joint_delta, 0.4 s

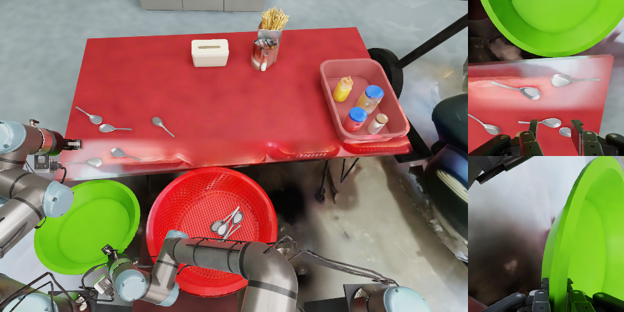R joints 164 -25 65 -168 -106 115, 205 406 -28, 43 50 -75, 57 49 66, 18. L joints 69 -104 125 -137 -80 -20, 499 499 250, 45 1 -89, -2 100 0, 42. Camera -2 -2 1078, 49 -4 -87, -2 -100 3

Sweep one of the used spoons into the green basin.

R478510479506514482482 L496546504452503496494
